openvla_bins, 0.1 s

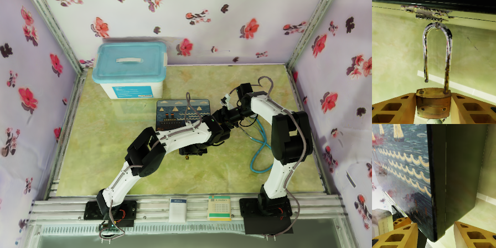R 123 1 996, -76 36 54, 65 36 67, 32. L 1 115 975, -40 33 86, 91 2 41, 29. Camera 960, 0 -49 -87

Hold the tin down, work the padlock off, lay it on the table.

126 129 129 129 129 130 91 128 128 128 128 128 128 0
